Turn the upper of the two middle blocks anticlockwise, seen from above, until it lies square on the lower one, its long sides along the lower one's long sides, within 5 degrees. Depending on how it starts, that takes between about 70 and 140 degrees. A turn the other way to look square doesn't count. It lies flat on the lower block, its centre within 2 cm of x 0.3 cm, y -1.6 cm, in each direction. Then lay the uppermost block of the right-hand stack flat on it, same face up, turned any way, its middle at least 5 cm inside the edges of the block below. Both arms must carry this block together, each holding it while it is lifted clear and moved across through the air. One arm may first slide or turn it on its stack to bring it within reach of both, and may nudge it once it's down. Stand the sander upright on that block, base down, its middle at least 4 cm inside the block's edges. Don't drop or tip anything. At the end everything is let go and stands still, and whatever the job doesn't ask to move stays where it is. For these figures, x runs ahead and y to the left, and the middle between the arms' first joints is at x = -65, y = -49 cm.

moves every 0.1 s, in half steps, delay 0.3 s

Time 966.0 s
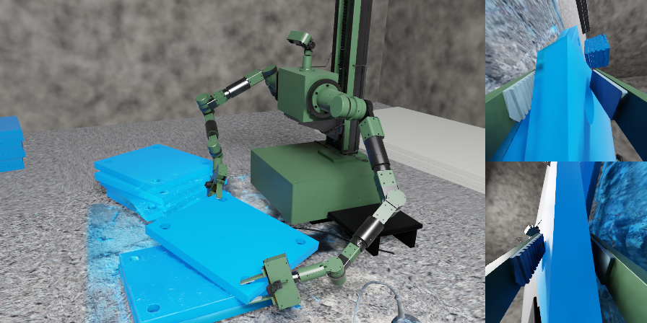C520 R471700663503539408461585535052e452632802 L500715530405532498468409528059e629659581

R505496498 L497492501
R505496498 L497492501
R505496498 L497492501
R505496498 L497492501
R505496498 L498492499
R505496498 L498492499
R505496498 L497492501
R505496498 L499492502
R505496498 L500492500
R505498498 L497492501
R505502498 L497492501
R505504498 L497492501
R505504498 L497494501
R505502498 L497494501
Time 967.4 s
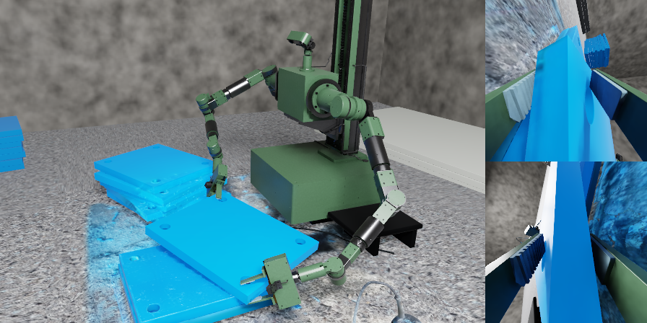C520 R470701663503539408461585535052e452632802 L500715530405532498468409528059e629659581

R505502498 L497492501
R500500500500500500490 L500500500500500500490
R500500500500500500490 L500500500500500500490
R509472493 L494476498
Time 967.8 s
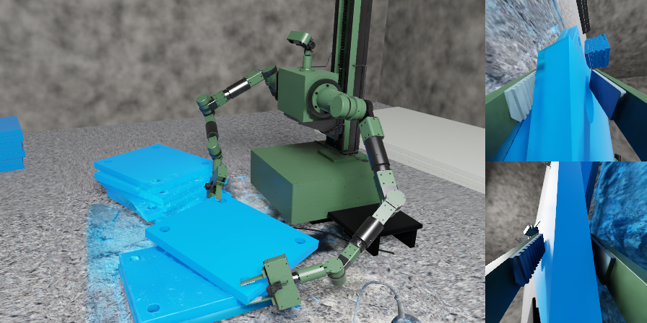C520 R470703664503539408463586536052e453634803 L501716530406533498468409527057e628659581

R519440488494496500490 L499486497504500501460
R538400478489492496490 L501494496502500501460
R556354463481488493460 L498462482502496505460
R566336454479486492460 L502482490501496503460
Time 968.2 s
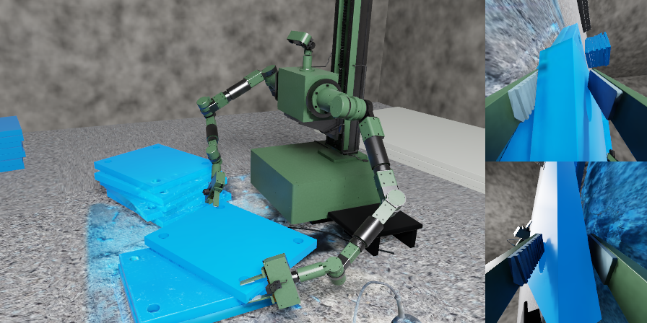C520 R465715668498545411461582543053e454636802 L500716532406533500468409528052e629659581

R557350466483490489460 L498450476502494507460
R569318463479486492460 L504468489
R578306462478486490460 L500434477504496508490
R577306469477486492460 L502456488
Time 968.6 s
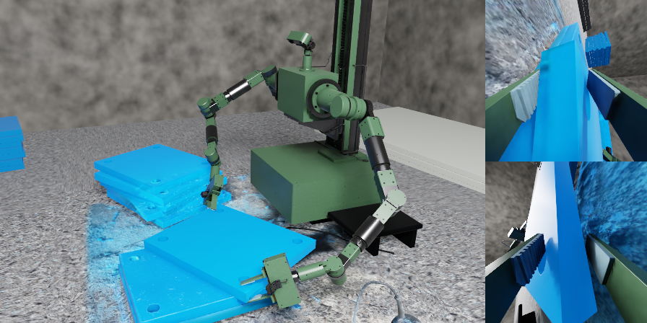C520 R464715668498546411461582543050e454635802 L500715531406533499468409528051e629659581

R543404488488492493462 L503484492504498501460
R493502508503502499482 L502494494504498499460
R499502502e497490497 L502498494504496499460
L502498494506496502490
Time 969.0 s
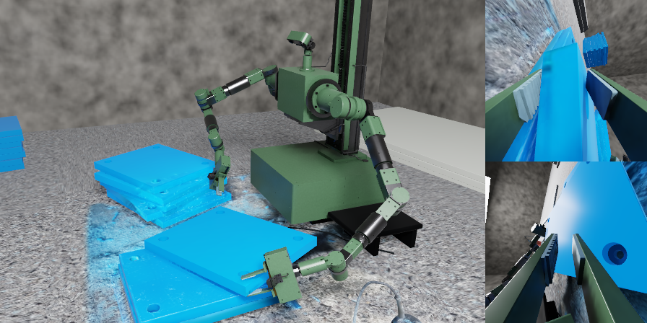C520 R474690663504537407461586532009e450626803 L501709530405532499469410530049e631656579

R501504503 L501498496506498502490
R501504503 L501498496
R501504503 L501498496
hold
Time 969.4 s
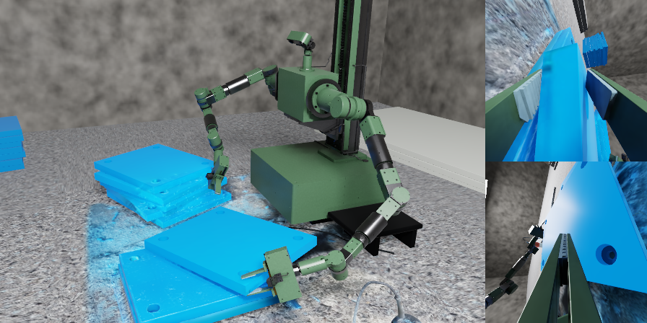C520 R472690663504537407462586533000e449625803 L501708530405532499469410530048e631656579

hold
hold
hold
hold
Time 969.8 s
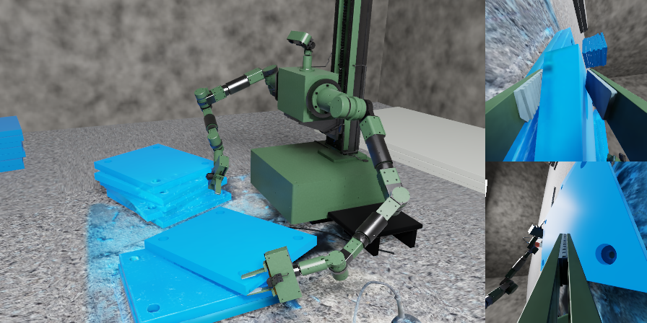C520 R473690664504538407462586533000e449625803 L501708530405532500469409529048e631656579

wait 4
L500504500
L500506500
L498508499
L500510500
L500510500
L500510500
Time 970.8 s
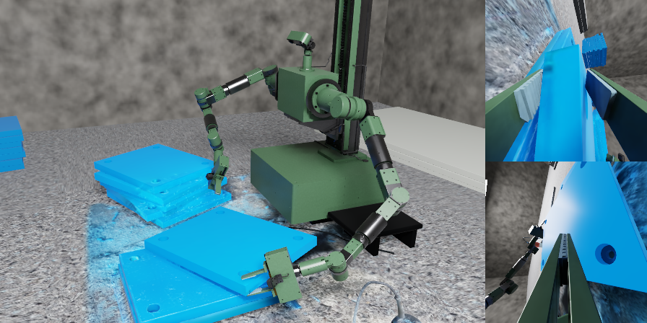C520 R473690664504538407462586533000e449625803 L501709530405531500470409527048e631656579

L500510500
L500510500
L500506500
L498506499
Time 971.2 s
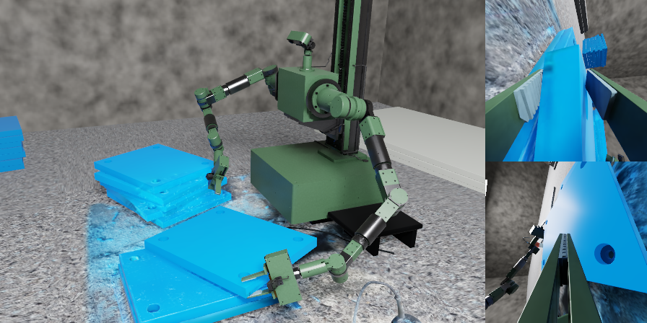C520 R473690664504538407462586533000e449625803 L501711530405531500470408526048e630657580

L500510500
L500506500
L500506500
L500508500
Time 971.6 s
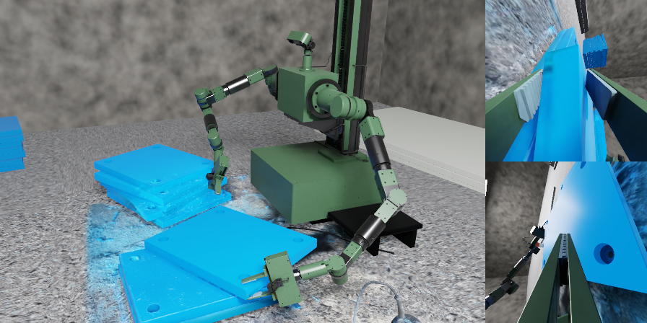C520 R473690664504538407462586533000e449625803 L501712529405531500469408525048e629658580

L500506500
L499508502
L497508501
L500506500
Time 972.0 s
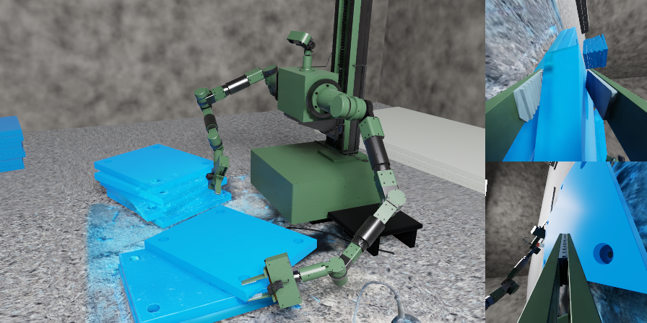C520 R473690664504538407462586533000e449625803 L501713529405531500470408525048e629659581

L500506500
L500508500494502500490
L499504502494502500490
L499502502494502498490
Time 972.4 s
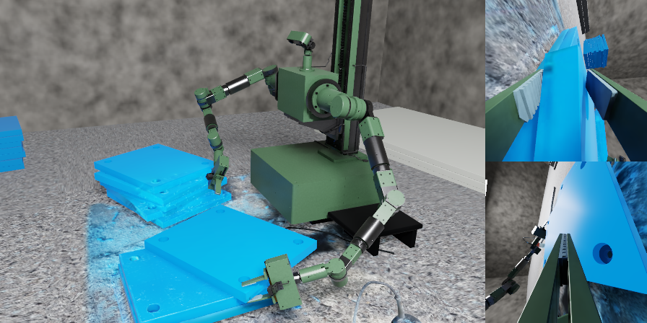C520 R473690664504538407462586533000e449625803 L501715529405531499469408524048e628659581

L500502500494502498490
hold
hold
hold
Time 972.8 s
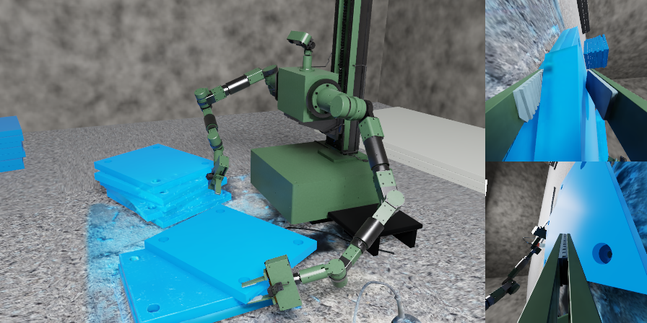C520 R473690664504538407462586533000e449625803 L501715529405532499469408525049e628660581

L499504502
L500506500
L500506500
L500508500
L500510500
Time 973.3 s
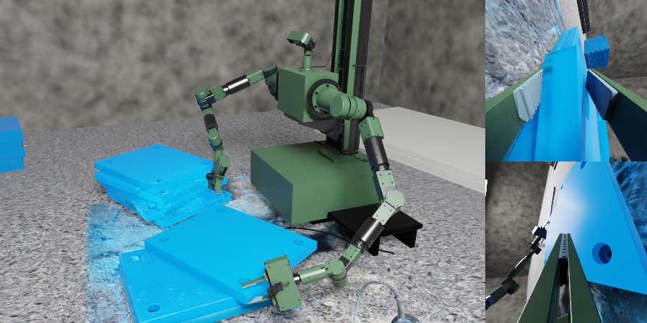C520 R473690664504538407462586533000e449625803 L501716529405532499469408526049e628660581

L500510500
L500510500
L500512500
L501512498
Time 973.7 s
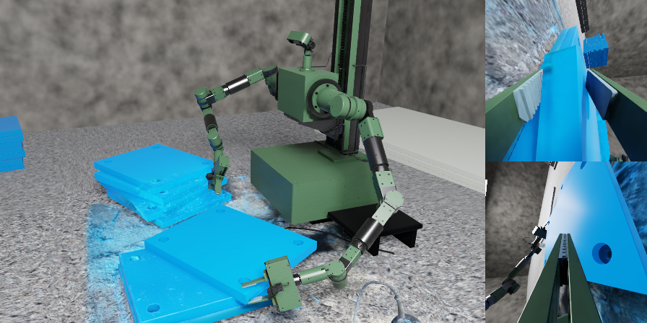C520 R473690664504538407462586533000e449625803 L501715529405531500470408527048e627660581

L501514498
L500500500500500500490
L500500500500500500490
L501498496
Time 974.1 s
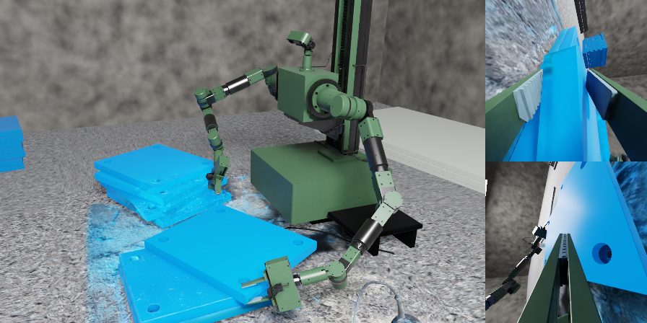C520 R473690664504538407462586533000e449625803 L501715529405530500471408527048e627661581

hold
hold
L502504501
L502504501
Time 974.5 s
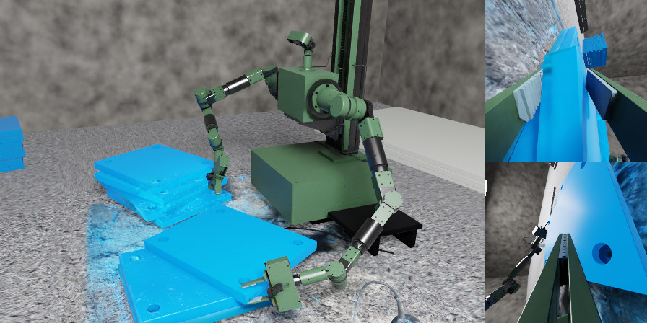C520 R473690664504538407462586533000e449625803 L501715529405531500470408527048e627660581

L500504500500500500539
L500502500500500500539
L500502500503498499531
L502502501503500499511
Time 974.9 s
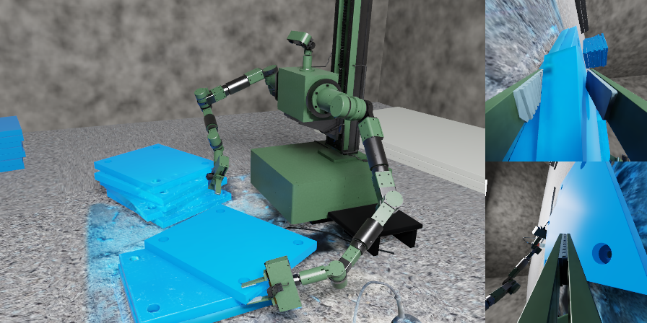C520 R473690664504538407462586533000e449625803 L501715529405531500471409528052e627660581

hold
hold
hold
hold
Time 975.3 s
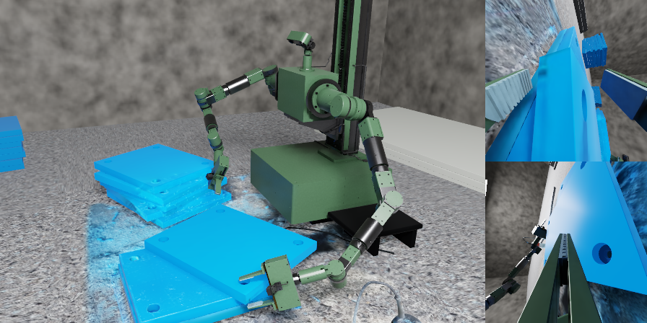C520 R473690664504538407462586533000e449625803 L500714529405530500471408528087e627660581

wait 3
R499488504 L502502501
R498478510 L504502499
R500474513 L506500500
R498474512 L506500500
R498474510 L508502501
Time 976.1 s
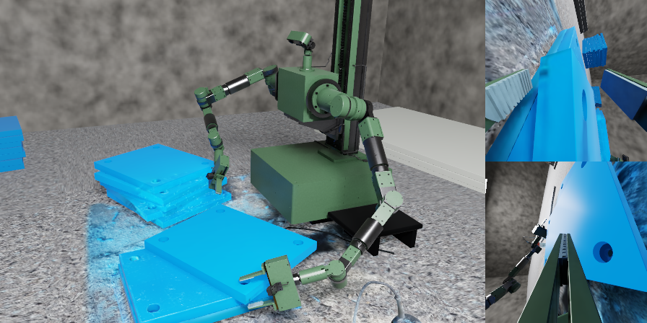C520 R473688664504537407462586533000e449623804 L501714529405530500471408527087e627660581

R499480508 L506500500
R498480510 L506500500
R497478514 L508500501
R496474516 L511500500
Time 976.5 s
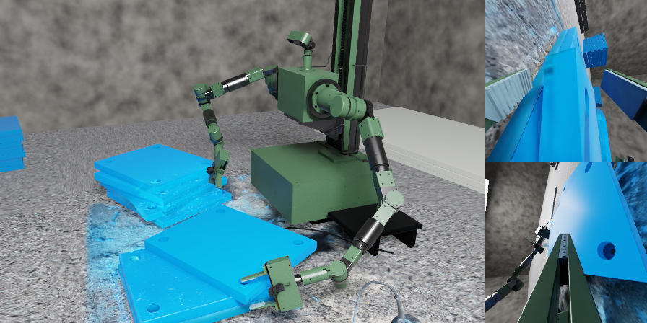C520 R473683666504537407462586533000e447618806 L502715529405531500471408527087e628660581

R498474516 L513502500
R497476514 L513502500
R497482509 L508500501
R498484512 L508498501
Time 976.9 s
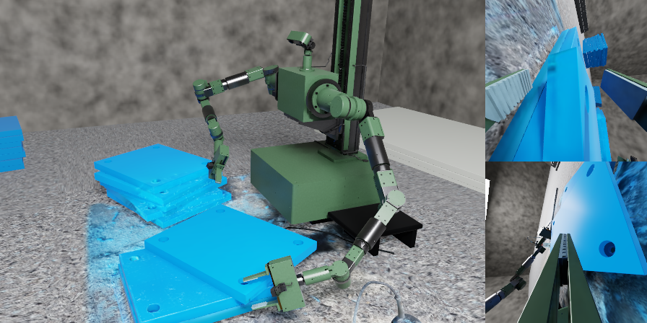C520 R473678669504537407462586533000e445614808 L504715529405530500471408527087e629660581

R498482518 L513498500
R497480520 L515500499
R497480520 L515500499
R497478520 L515498501
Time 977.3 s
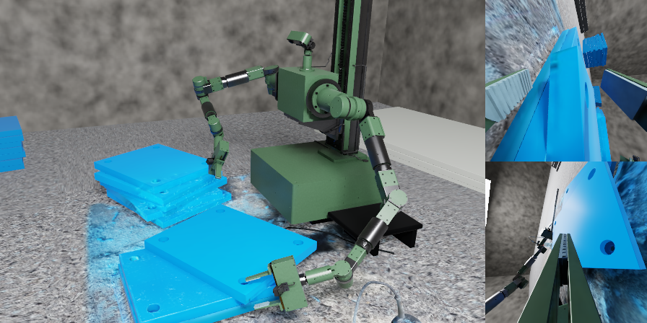C520 R473674672504537407462586533000e444610811 L506715529405530500471408527087e631659582

R497486514 L511500500
R496488516 L511498500
R497486520 L513494500
R494484523 L517494500
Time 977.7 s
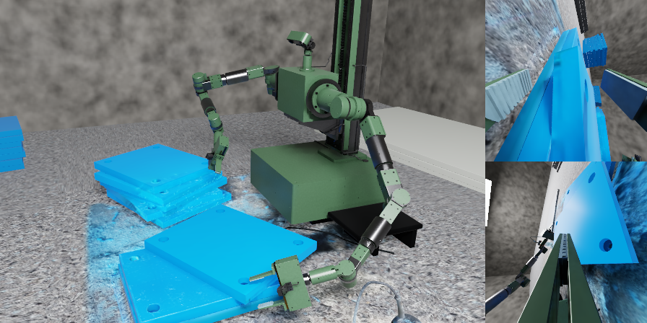C520 R472670676504537407462586533000e443607814 L508715529405530500471408527087e633658582

R495484524 L517494500
R495484524 L517494500
R496488518 L513496500
R496488518 L513490500
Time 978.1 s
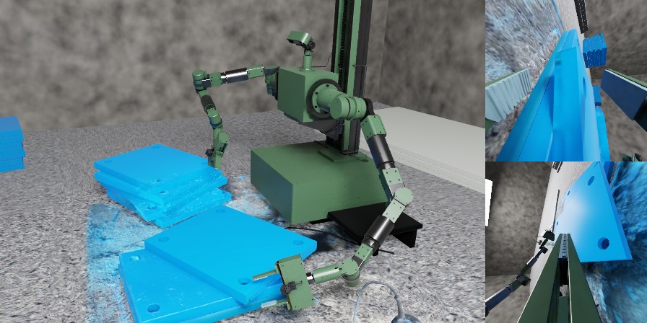C520 R472667680504537407462586533000e442603819 L512713529405530500471408527087e636657582

R496486522 L513482500
R495486526 L515480501
R495486526 L515480501
R495486524 L515482499
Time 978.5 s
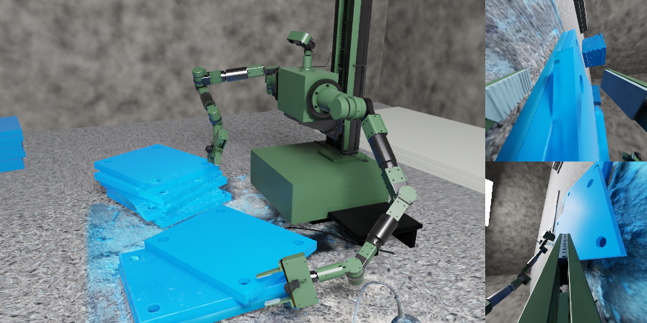C520 R471664685504537407462586533000e442600823 L514711529405530501471408528087e639655582

R496488518 L513486500
R495488519 L513486500
R495486524 L513482500
R495486524 L515480499
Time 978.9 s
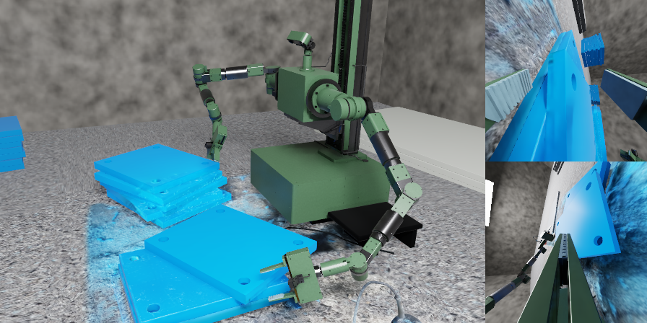C520 R470662689504538407462586533000e442597828 L517707529405530501471408528087e643652581

R495486524 L515480499
R495486524 L515482499
R497488520 L513486500
R497488520 L513484500
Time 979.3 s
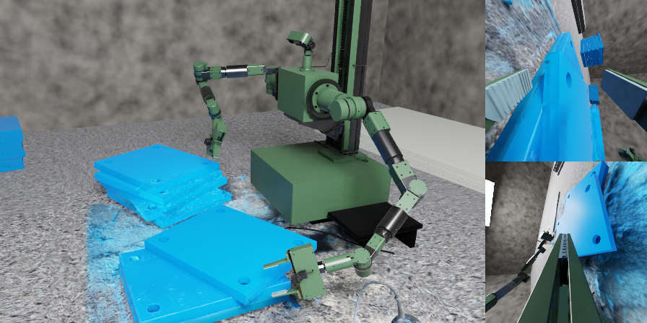C520 R469659694504538407462586533000e442594833 L520703529405530501471408528087e647649581

R496486522 L513482500
R495484524 L515482501
R495484526 L515480501
R495486526 L515480501
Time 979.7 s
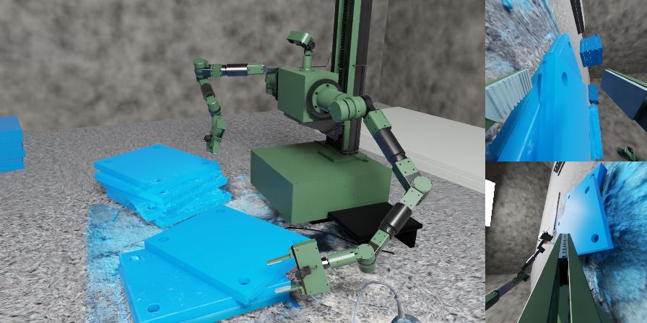C520 R469657698504538407462586533000e443591837 L522700529405530501471408528087e649646581

R495488519 L511486500
R497494508 L506494500
hold
hold
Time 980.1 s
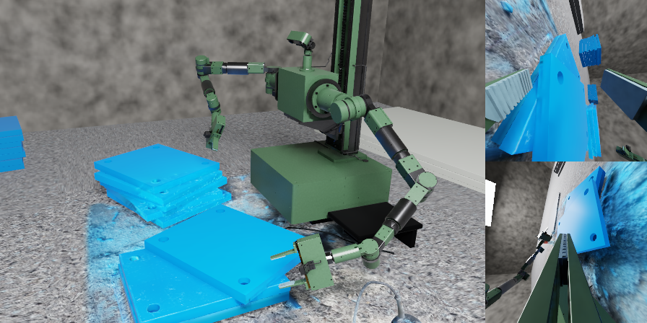C520 R468653704504538407462586533000e443588842 L525695530405530501471408528087e653643580

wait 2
L509494499495496496500
L520486499491494495500
L526484499490494492500
L526486499490492492500
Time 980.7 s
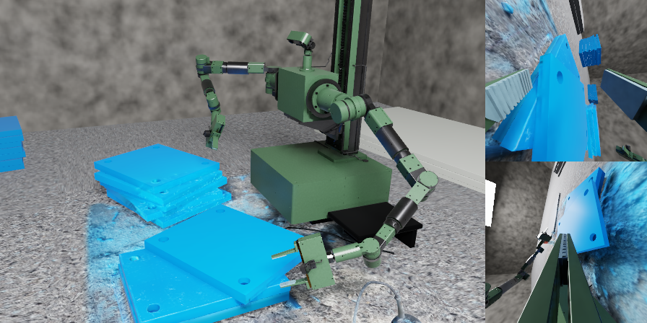C520 R468653704504538407462586533000e444587843 L526694529405531499470409528087e655641581

L523486500490492492500
L516492502494496493500
L517490500493496495500
L522486497491494495500
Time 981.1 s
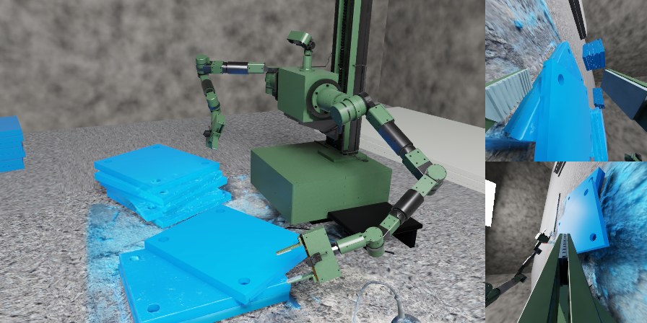C520 R468653704504538407462586533000e444587843 L530691529407535491464412532087e661636582

L525486501492492493500
L525486501490492492500
L525486501490494492500
L517490500494496493500
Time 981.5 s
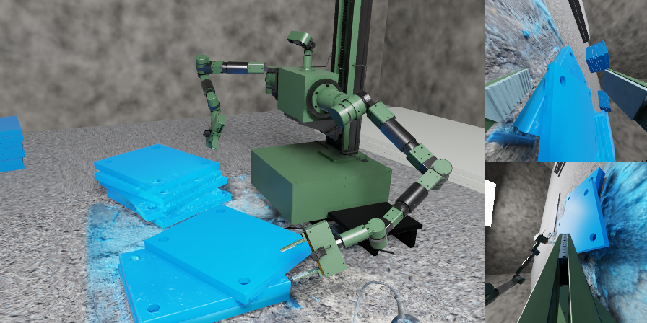C520 R468653704504538407462586533000e444587843 L534688529409538485459416535087e666631583

L517490500494496493500
L521488501492494493500
L523486500490492492500
L523484500490494492500
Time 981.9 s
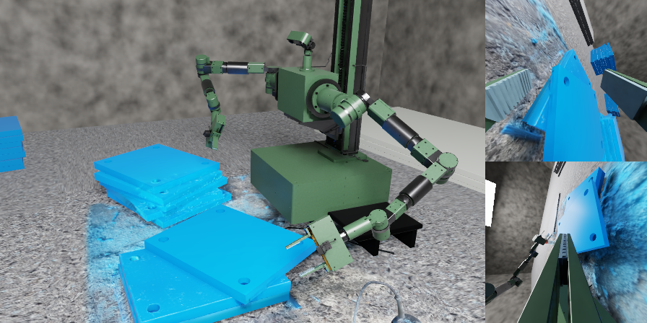C520 R468653704504538407462586533000e444587843 L538685528411541479454420538087e670626585

L525484501490494492500
L519490501493496495500
L519492501493496495500
L522486499492494493500
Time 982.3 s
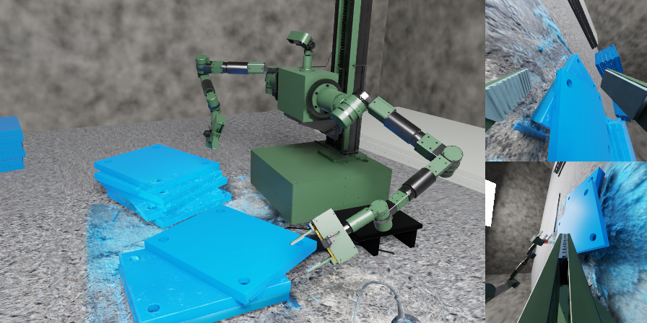C520 R468653704504538407462586533000e444587843 L543681528415544472447426542087e674621587

L523484500490492492500
L524486498490492492500
L524484498492492493500
L517490500494496493500
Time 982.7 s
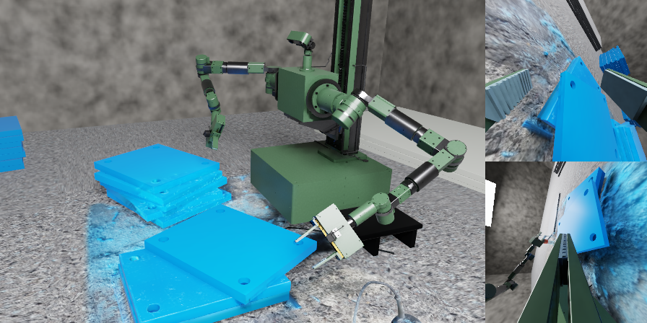C520 R468653704504538407462586533000e444587843 L547678528418546465443431543087e677616588

L519490501494496493500
L522486499491494495500
L523484500490494492500
L523484500490492492500
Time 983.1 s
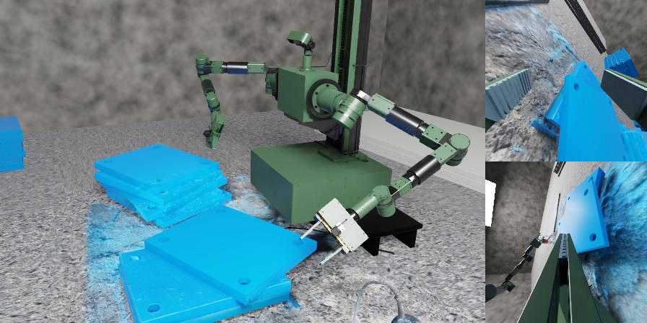C520 R468653704504538407462586533000e444587843 L551676528422548459438436544087e679611590

L523484500490492492500
L517490500493496495500
L520492499493496495500
L525488496492494493500
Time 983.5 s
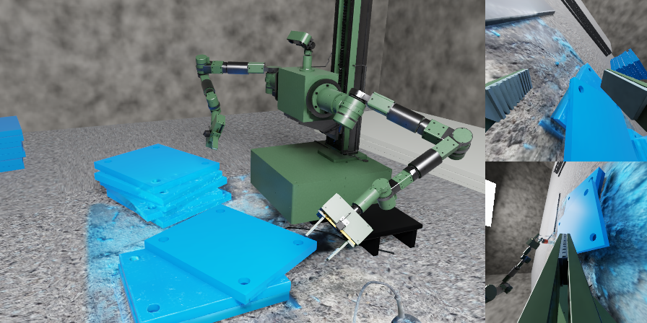C520 R468653704504538407462586533000e444587843 L556672527427548452432442545087e682607592

L527488495490492492500
L525490494490492492500e511500517
L525488496490494492500
L518492498495496496500
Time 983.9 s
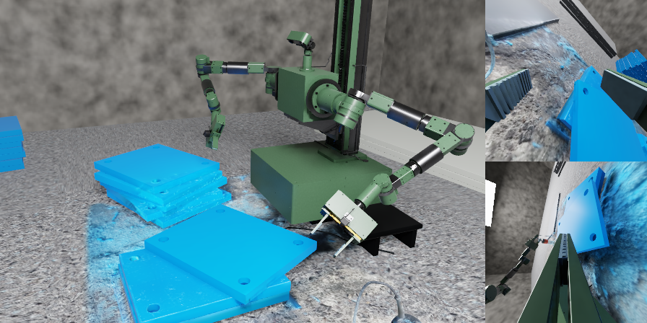C520 R468653704504538407462586533000e444587843 L560669526431548446428448546087e684604594

L519496494493496495500
L524498492492496493500
L527498491492494493500e511520521
L528498489492494493500e512528526
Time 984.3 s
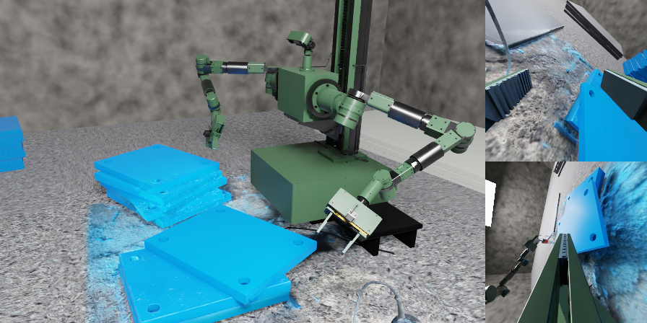C520 R468653704504538407462586533000e444587843 L565668526435548440424454546087e686604596

L526496488491494495500
L525498490491496495500
L525500490491496495500
L526500488492494493500
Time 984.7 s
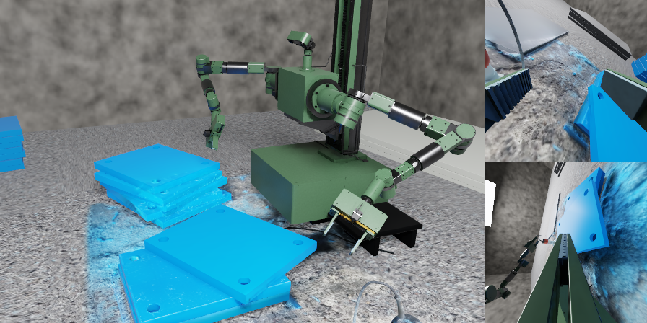C520 R468653704504538407462586533000e444587843 L570668523441547435420462545087e688607600

L526500488492494493500
L526502488491496495500e509534527
L528502489491496495500e510540531
L526500488493494495500
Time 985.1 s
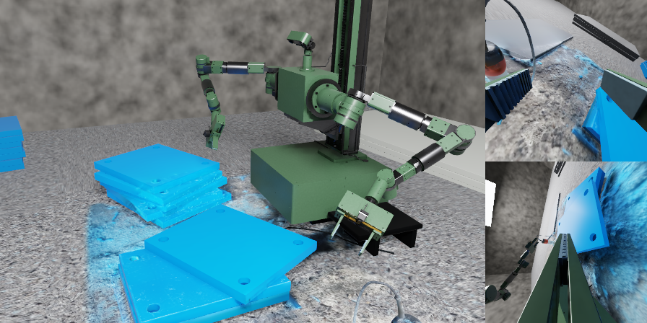C520 R468653704504538407462586533000e444587843 L575667521445545430416468545087e689609603

L519500490493496495500
L519502490493498495500
L525502490492496493500
L528502489492494493500e506530525
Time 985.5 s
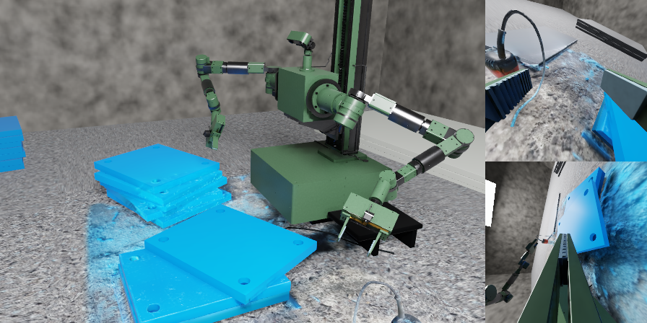C520 R468653704504538407462586533000e444587843 L580667518449543426414474544087e691614607

L526500486491496495500e505536527
L526500486493496495500
L526502488492494493500
L518500492493496495500e500522517
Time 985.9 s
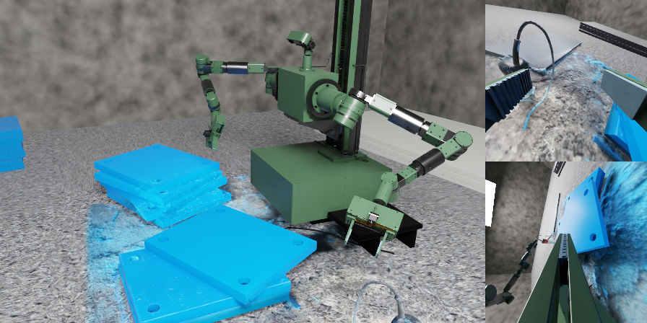C520 R468653704504538407462586533000e444587843 L586668516453541422412481543087e692617611

L519502490493496495500e501526520
L524502487493496495500
L526502488491496495500
L526504488492496493500
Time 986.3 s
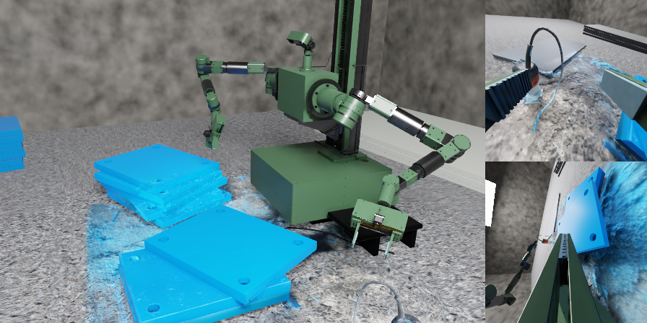C520 R468653704504538407462586533000e444587843 L590668514457539418410486541087e692621614

L526504486492494493500
L526502486491494495500
L518502492493496495500
L514506490
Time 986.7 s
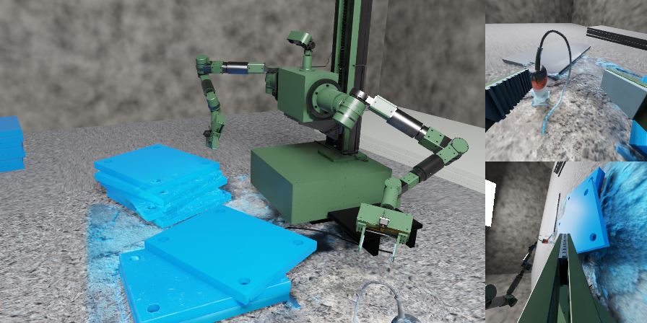C520 R468653704504538407462586533000e444587843 L595669511462536415408493539087e692625617

L516510485496498499500
L520512482494496498500e493528512
L520512482494494498500
L519512483496496499500
